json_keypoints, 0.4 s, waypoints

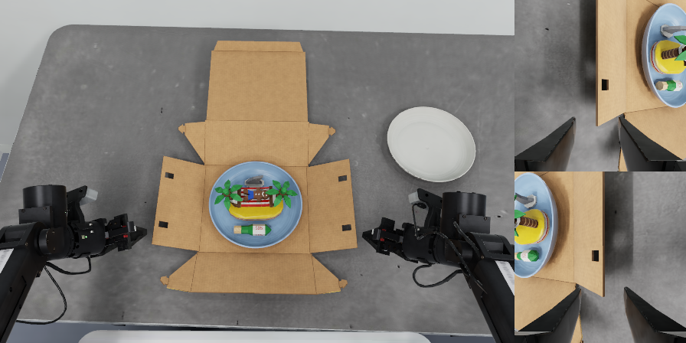R 240 -226 82, 35 54 -76, -2 -81 -58, 35. L 247 227 81, 33 -56 -76, -1 -81 59, 35. Camera -1 -2 848, 45 0 -89, 0 -100 0
{"right": {"points": [198.1, -291.0, 173.6, 240.7, -203.4, 98.1, 239.6, -248.5, 65.7]}, "left": {"points": [207.8, 293.6, 172.3, 246.7, 204.6, 96.7, 247.3, 249.1, 64.5]}}

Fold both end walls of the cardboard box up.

{"right": {"points": [206.8, -278.9, 160.4, 249.0, -191.6, 84.4, 248.4, -236.9, 52.3]}, "left": {"points": [214.4, 281.2, 156.7, 253.5, 192.1, 81.2, 254.3, 237.4, 48.8]}}
